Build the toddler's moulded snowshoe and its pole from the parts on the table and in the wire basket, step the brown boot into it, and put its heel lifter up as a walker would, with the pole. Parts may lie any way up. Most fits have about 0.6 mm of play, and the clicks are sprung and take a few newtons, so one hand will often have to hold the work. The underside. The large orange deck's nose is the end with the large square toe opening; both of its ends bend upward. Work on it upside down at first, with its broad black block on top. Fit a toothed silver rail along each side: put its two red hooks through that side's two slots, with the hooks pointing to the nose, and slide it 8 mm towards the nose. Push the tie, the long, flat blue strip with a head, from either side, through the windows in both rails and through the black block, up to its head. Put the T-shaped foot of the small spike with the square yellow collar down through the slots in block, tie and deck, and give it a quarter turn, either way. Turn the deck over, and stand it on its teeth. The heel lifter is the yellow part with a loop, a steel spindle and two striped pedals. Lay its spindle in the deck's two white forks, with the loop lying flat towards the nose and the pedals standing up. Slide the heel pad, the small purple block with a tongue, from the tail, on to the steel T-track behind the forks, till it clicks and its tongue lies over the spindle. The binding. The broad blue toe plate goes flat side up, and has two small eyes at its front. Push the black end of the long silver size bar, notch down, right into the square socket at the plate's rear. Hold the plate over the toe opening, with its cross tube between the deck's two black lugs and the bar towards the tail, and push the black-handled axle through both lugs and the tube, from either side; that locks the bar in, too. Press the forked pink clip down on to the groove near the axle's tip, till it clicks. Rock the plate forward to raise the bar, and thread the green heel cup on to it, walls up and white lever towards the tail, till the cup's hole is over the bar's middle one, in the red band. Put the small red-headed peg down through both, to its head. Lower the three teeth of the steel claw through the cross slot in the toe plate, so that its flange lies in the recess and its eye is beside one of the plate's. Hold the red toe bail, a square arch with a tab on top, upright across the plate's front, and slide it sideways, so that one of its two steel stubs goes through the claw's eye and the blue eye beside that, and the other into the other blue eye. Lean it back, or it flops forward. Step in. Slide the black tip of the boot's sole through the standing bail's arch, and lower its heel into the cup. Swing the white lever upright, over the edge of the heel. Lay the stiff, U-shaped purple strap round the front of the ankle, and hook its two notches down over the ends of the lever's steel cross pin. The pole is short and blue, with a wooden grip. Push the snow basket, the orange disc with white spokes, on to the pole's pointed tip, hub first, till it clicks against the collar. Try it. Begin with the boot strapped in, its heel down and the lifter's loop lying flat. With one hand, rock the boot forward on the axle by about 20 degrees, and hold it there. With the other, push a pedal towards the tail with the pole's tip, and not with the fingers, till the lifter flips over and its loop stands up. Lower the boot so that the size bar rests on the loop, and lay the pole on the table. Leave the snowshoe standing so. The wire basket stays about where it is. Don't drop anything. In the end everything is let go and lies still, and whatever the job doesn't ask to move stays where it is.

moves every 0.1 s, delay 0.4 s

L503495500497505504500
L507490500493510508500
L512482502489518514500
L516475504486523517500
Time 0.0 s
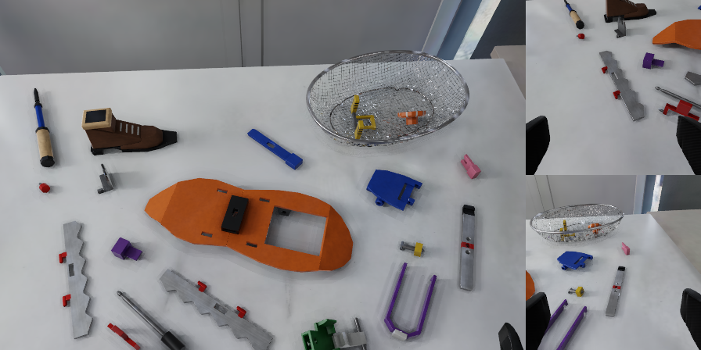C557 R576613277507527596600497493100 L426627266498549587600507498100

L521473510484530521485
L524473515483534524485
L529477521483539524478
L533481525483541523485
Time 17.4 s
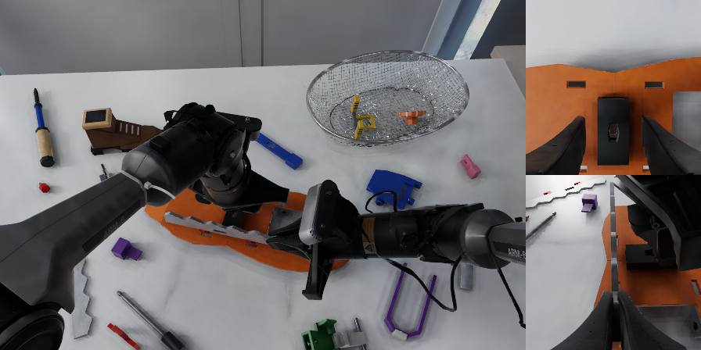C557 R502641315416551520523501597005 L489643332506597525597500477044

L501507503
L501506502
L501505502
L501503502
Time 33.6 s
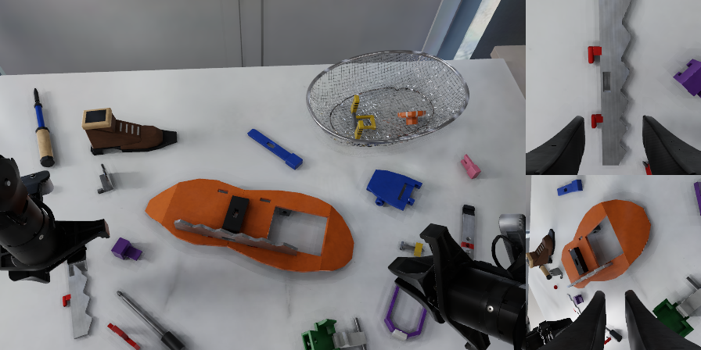C557 R540623297449566555544575451016 L429646304500600500595500533045

L500506500
L500508501
L500509501
L501509501
L501509501
L501509501
L500508501
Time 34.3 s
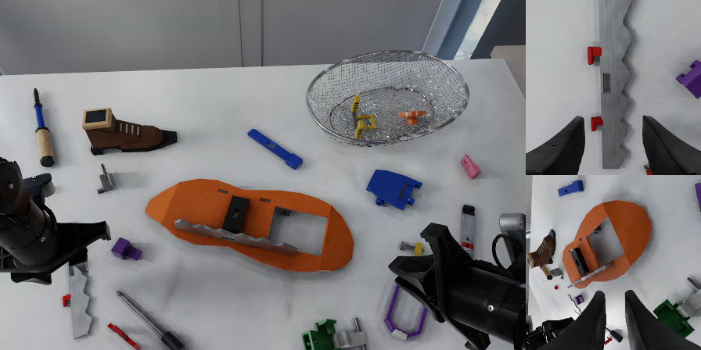C557 R540622297449566555544575451016 L429648304500600500595500533045

L500508500
L500508500
L500508500
L500508501
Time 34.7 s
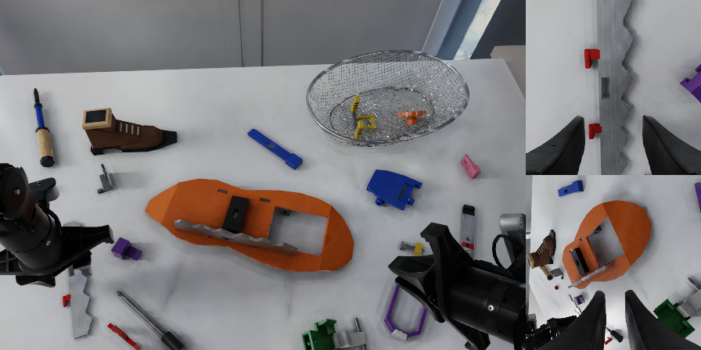C557 R540622297449566555544575451016 L429651304500600500595500533045

L500508501
L500508501500501500500
L501508500
L501508500
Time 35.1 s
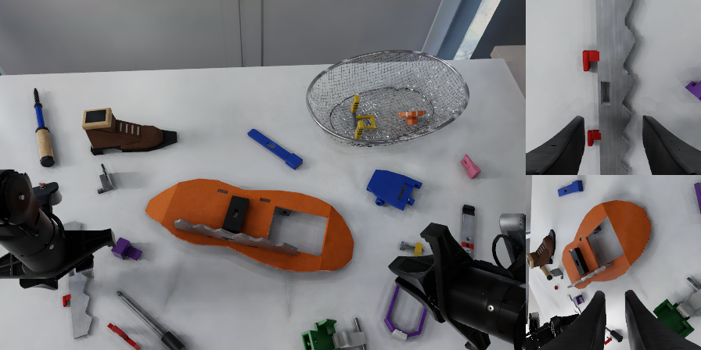C557 R540622297449566555544575451016 L429653304500600500594500533045

L501506500
L500506500
L500506500
L500506500
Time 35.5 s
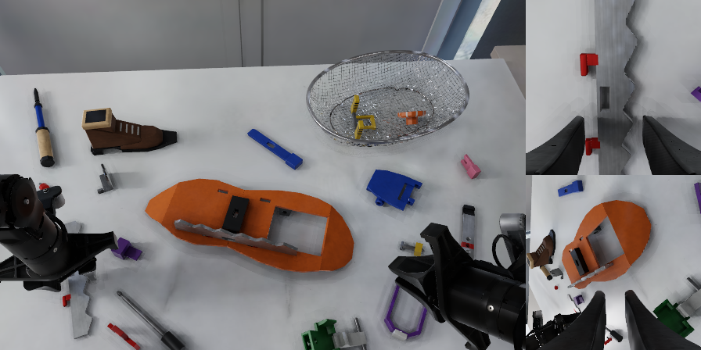C557 R540622297449566555544575451016 L429656305500600500594500533045

L500505501
L500500500
hold
hold
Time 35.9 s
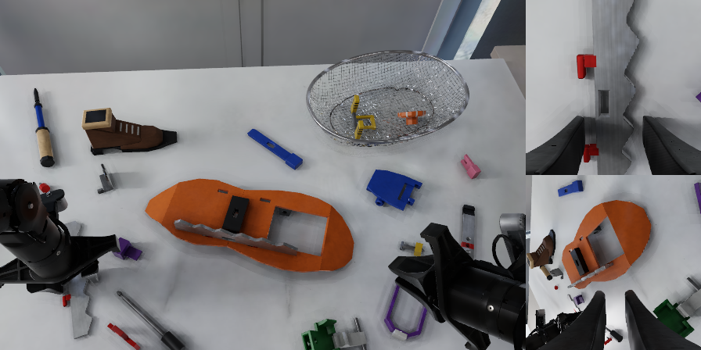C557 R540622297449566555544575451016 L429658304500600500594500533045

hold
L500500500500500500460
L500500500500500500460
L500500500500500500469
L500500500500500500474
L500500500500500500473
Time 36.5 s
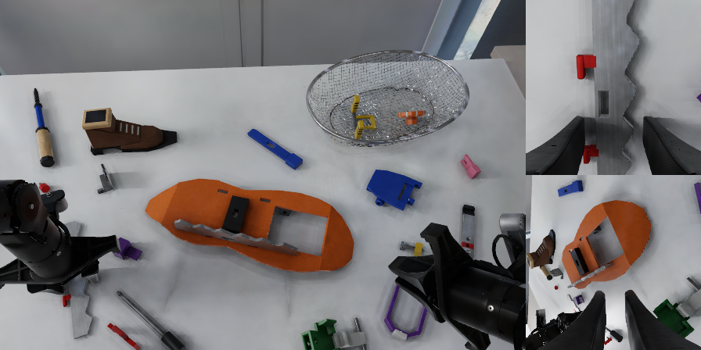C557 R540622297449566555544575451016 L429658304500600500594500533039

L500500500500500500473
R512508504499502493500 L499484500
R523515508497504487500 L498467500
R539520518498507478500 L505447503501499499490
R549522524499510473500 L512434506502499497490
R554513536506510470500 L537444519509495490490
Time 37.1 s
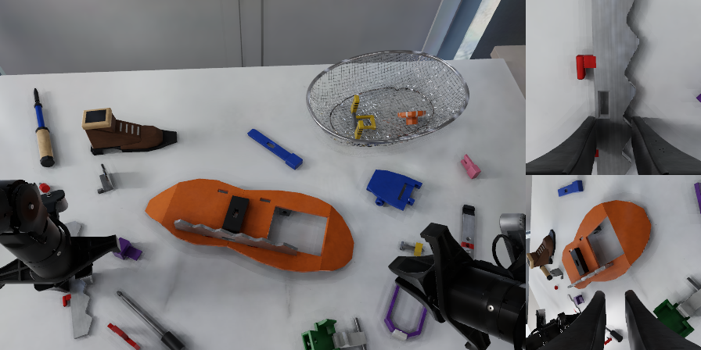C557 R541623297450566555544575451016 L429658305500600500594500533028

R554503546512509469500 L561458530514491484490
R540487555520503472506 L579468536516488478490
R526476560525498475506 L586469540517486475490
R506471555525493482505 L587467538516485473490
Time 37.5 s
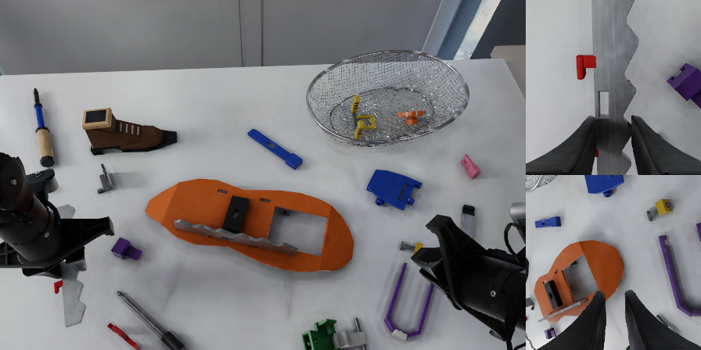C557 R552628303471576558557563447016 L432645306502600502594498533028

R494477540520491491500 L558475527511489481490
R479475539521485495500 L558475525510488481490
R457476535521477499500 L561472523509487479490
R439473535522469501500 L569467525509485475490
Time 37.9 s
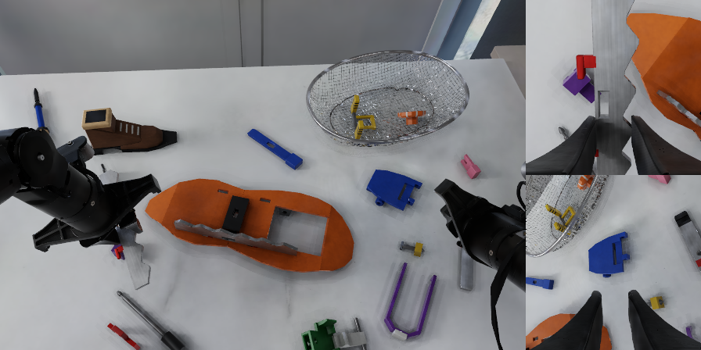C557 R564624321495566575573554458021 L455636317522596518587472541028

R422480519517462507500 L562467519507487477490
R411488503511457510500 L550470516506488480490
R409501481502454512500 L529478511504492488490
R412511466495453512500 L514484509503495493490
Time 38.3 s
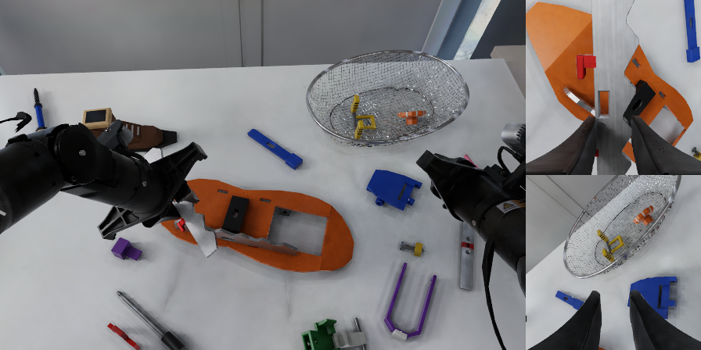C557 R556616333484547587581557485022 L475630324537587532573451548028

R425518455489456510500 L505488507503498497490
R437523450485460508500 L502490506503499498490
R451521470488474505500 L501490507503499499490
R461518491493487503500 L501490506503499499490
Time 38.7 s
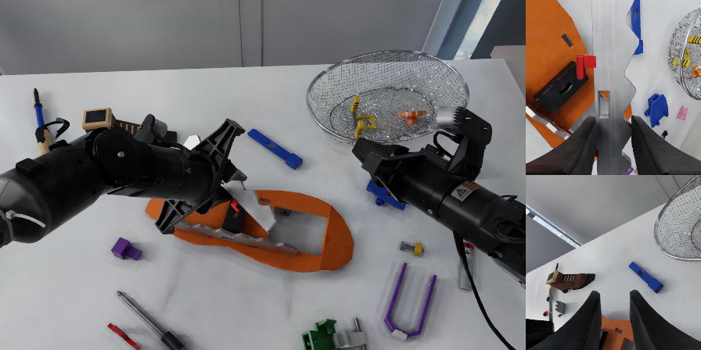C557 R529611334441533574571565528022 L490624328548578540557437552028

R477511503497496501500 L501492505
R489506504 L500495503
R499503504 L499496502
R502503504 L499497501
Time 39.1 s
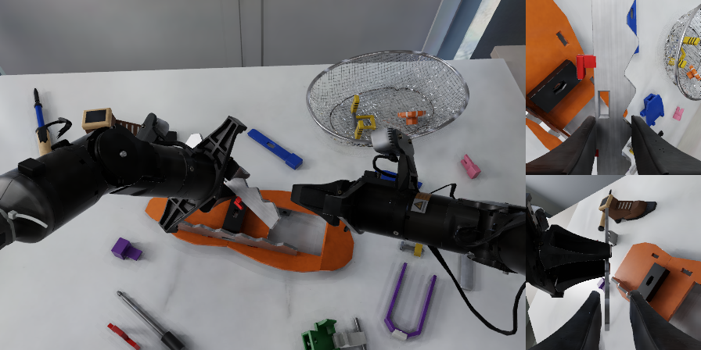C557 R509617320415535540551574544022 L491623329549577542556436553028

R502504504 L500498500
R502504504
R501503503
R501502502
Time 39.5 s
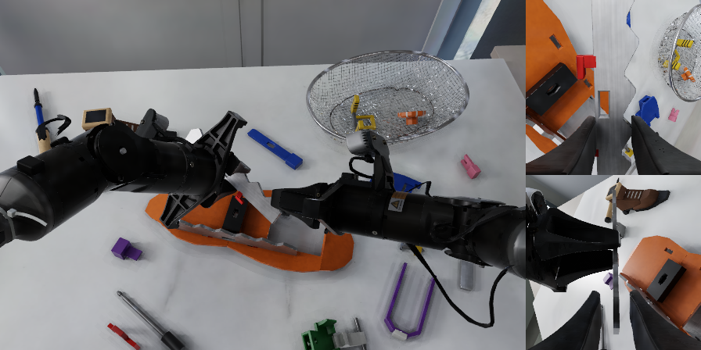C557 R504618320414535537549575545022 L491622330549576543555435552028

hold
hold
hold
hold
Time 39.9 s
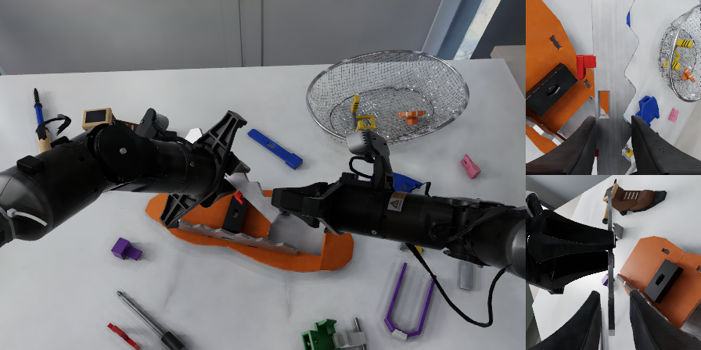C557 R505619321414535538550575543022 L491622330549576543556435552028

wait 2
R494500503501501500500
R489500505
R490500505
R489501504
R490502504
R491502505
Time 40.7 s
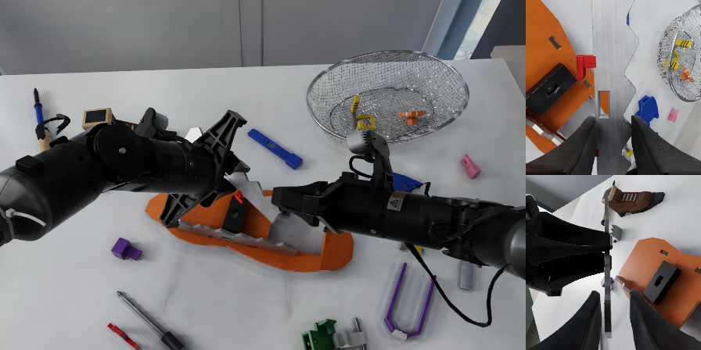C557 R504620321415535539550575543022 L491622330549576543555435552028

R491502504
R492502504
R492502503
R494502503
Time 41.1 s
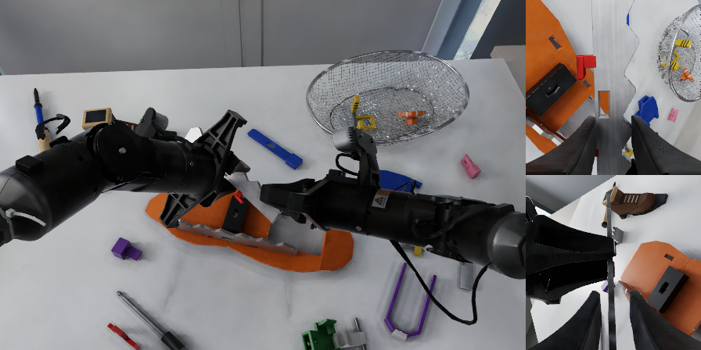C557 R500620323415535539550575543022 L491622330549576543555435552028

R495501502
R497500501501500500477
R498500500501500500477
R498499500501499500490
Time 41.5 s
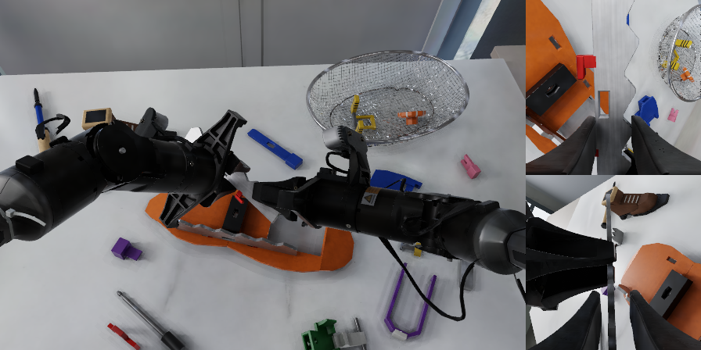C557 R498621324415535539550575543022 L491622330549576543555435552028

hold
hold
hold
hold
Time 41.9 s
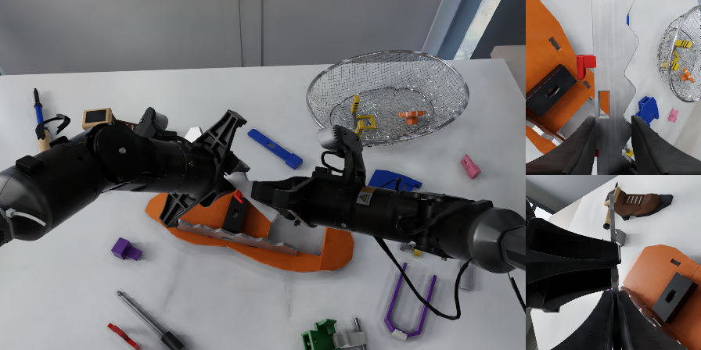C557 R497621324414534539549575543005 L491622330548576543556435552028

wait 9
L500500499499500500514
L500500499499500500513
L500500499499500500510
R499497499
R498494498 L500503500
R498494498 L500503500
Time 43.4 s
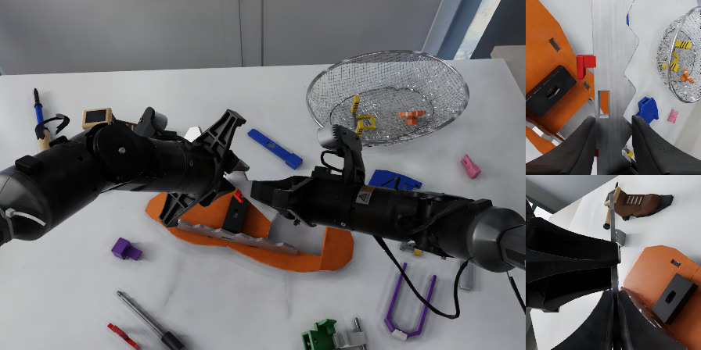C557 R497621325415535539550575543005 L491622330549576544555435552034

R498495501505496499496 L492492496
R499496504510493496496 L484482491
R500499509517488490496 L473466480501501501500
R501504512522484487496 L463457472501501503500
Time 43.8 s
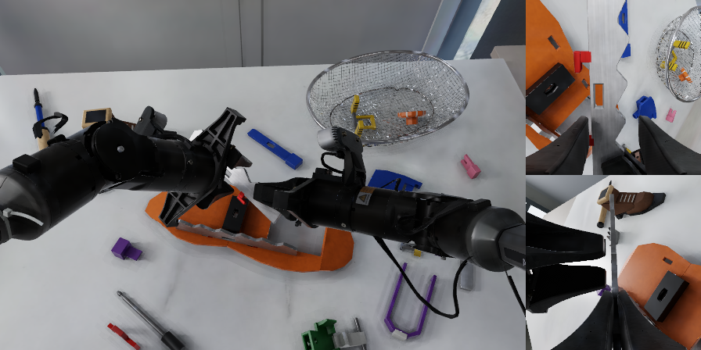C557 R497623325415536539552574542005 L491621330549576544555435552039

R504510514527480482496 L472483475505511516506
R506513515531477480496 L485513482508520529506
R510518516532475478496 L497537492512528538505
R512521517533474478496 L504543499515532541500
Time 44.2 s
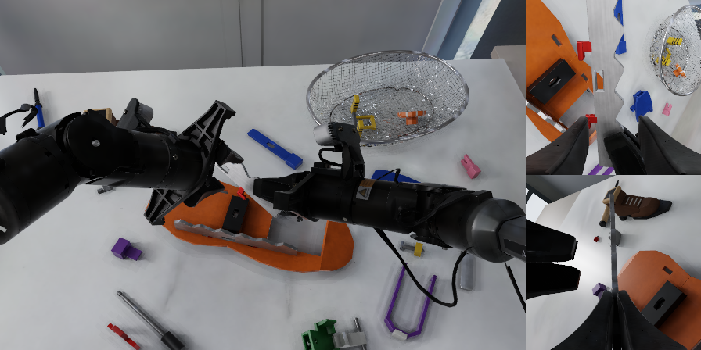C557 R497622327414536536551565556005 L487613326549575544556434550039

R514525515529476480496 L510541505517534540500
R514528513525479482496 L513537509518535539500
R508531507515487489496 L517535515517532533500
R503533502507493495496 L520535519516529528500
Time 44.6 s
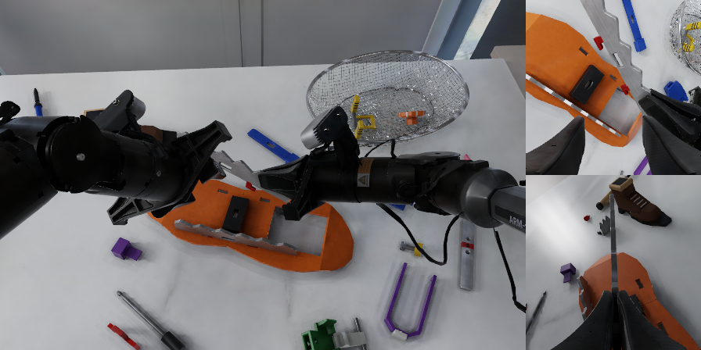C557 R500626333414543528543531585005 L482614321535584542582451530046

R500522500502498499496 L516536523511519516500
R499511501 L511536524506510508500
R499502501 L507524517503504502500
L503512511
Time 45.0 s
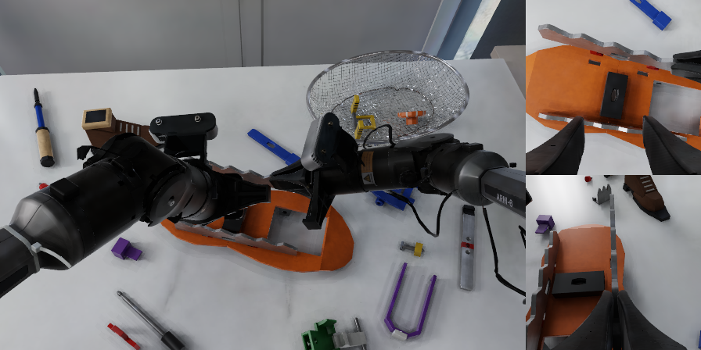C557 R503636336416551521525501597005 L485627322515588545599488490046

L501503507
L501500506
L501501505
L501501505
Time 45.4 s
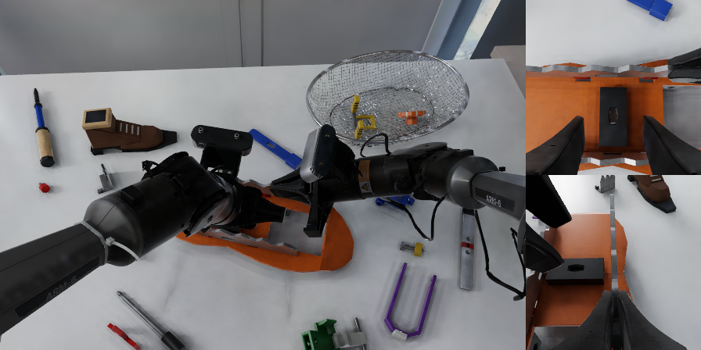C557 R504640336416551520523498597005 L489637327511587547597500477046

L501502504
L500502502
hold
hold
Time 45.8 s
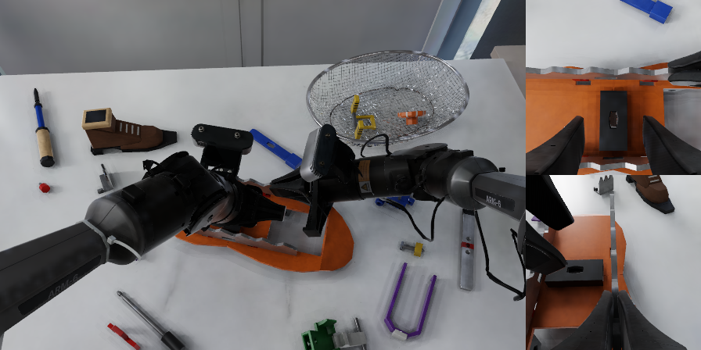C557 R503640336416550521524499597005 L489637328511587548597500477046

hold
hold
L500510502
L501518504
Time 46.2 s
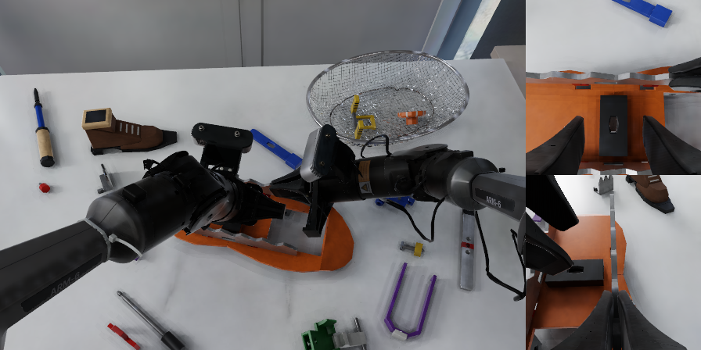C557 R503640336416550521524500597005 L489637329512586549597500477046

L501522505
L500518503
L500514503
L500512503
L501510503
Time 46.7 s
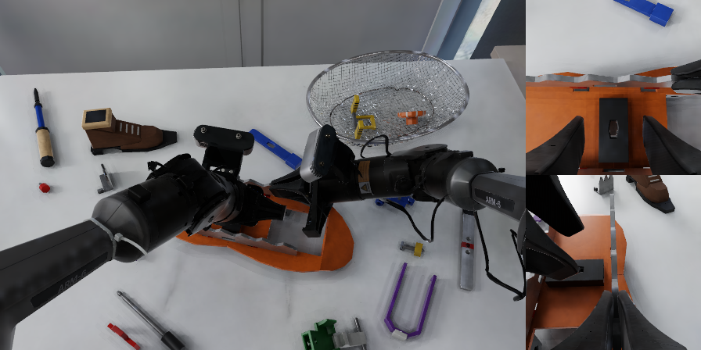C557 R503640336416550521524500597005 L489640330512586549597500476046

L501509504
L502507505
L502505505
L502503504
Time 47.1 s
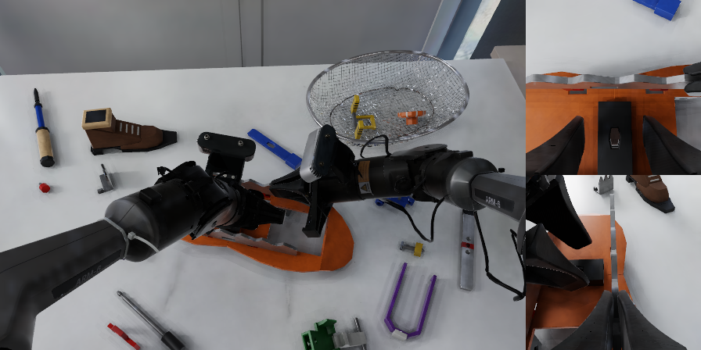C557 R503640336416550521524500597005 L489645331512587549597501476046

L502503504
L502502503
L502501502
L501499501500499499460
